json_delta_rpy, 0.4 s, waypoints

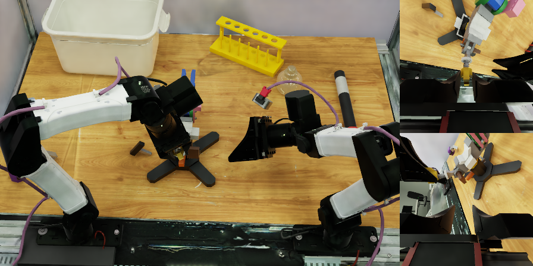R 174 -68 119, 13 93 -34, 62 -34 -71, 42. L 142 74 171, 42 -13 -90, 36 -88 30, 27. Camera -668 0 1199, 64 2 -77, 3 -100 0

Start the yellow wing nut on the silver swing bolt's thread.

{"right": {"position": {"x": 0.0, "y": 0.0, "z": 0.2}, "rotation": {"roll": 0.1, "pitch": -0.1, "yaw": 0.0}}, "left": {"position": {"x": -0.6, "y": 1.6, "z": -12.0}, "rotation": {"roll": 1.4, "pitch": 0.2, "yaw": -0.6}, "grip": 0.00}}
